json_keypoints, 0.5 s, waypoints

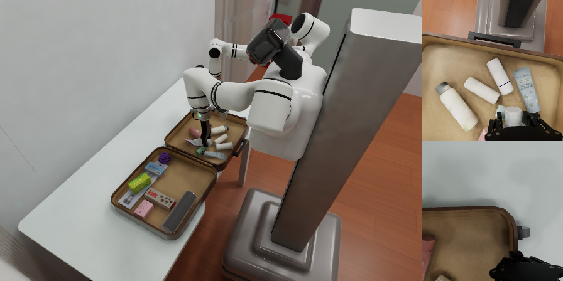R 359 -265 51, 1 0 -100, -7 -100 0, 6. L 285 -34 58, -7 -2 -100, -15 99 -1, 41. Camera -72 711 894, 29 -64 -71, -91 -42 0
{"right": {"points": [358.4, -264.7, 170.7, 360.1, -252.1, 50.7, 358.3, -278.1, 50.8]}, "left": {"points": [293.5, -32.2, 177.4, 280.1, -4.2, 57.5, 289.3, -64.6, 57.9]}}

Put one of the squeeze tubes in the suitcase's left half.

{"right": {"points": [358.3, -264.6, 170.8, 359.8, -255.1, 50.8, 358.5, -275.1, 50.8]}, "left": {"points": [293.8, -32.6, 178.0, 282.2, -16.1, 58.2, 287.6, -52.9, 58.4]}}
